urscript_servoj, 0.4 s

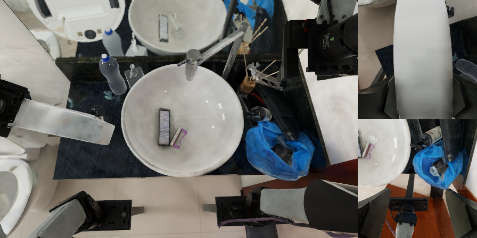R joints -12 87 110 -89 -5 -11, 272 -278 428, 41 1 -91, 1 -100 0, 84. L joints 27 69 64 -49 -19 -43, 248 394 321, 34 54 -77, 93 -30 20, 65. Camera 20 0 811, 37 -3 -93, -3 -100 2
servoj([-0.2042, 1.5226, 1.9271, -1.5567, -0.0881, -0.1958]) # right
rq_move(10) # right
servoj([0.4757, 1.2082, 1.1169, -0.8597, -0.3354, -0.7497]) # left
rq_move(64) # left

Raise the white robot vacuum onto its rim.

rq_move(7) # right
servoj([0.4403, 1.3436, 1.2525, -1.0797, -0.4194, -1.1841]) # left
rq_move(78) # left
